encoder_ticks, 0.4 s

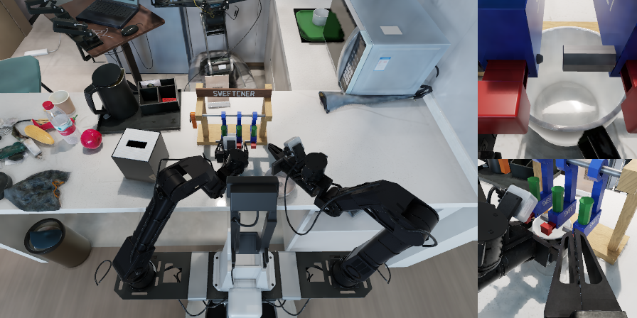R joints 41 92 -28 -56 -7 0, 310 -79 232, 80 58 -14, 58 -81 0, 0. L joints -48 131 -56 -56 44 -15, 427 43 84, 96 -1 -29, -1 -100 2, 88. Camera -172 32 904, 55 -2 -84, -1 -100 1
2517,3091,1728,1405,1970,2044,0,1506,3544,1415,1411,2548,1873,88

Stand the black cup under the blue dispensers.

2517,3091,1728,1405,1970,2044,0,1506,3544,1416,1408,2548,1873,101
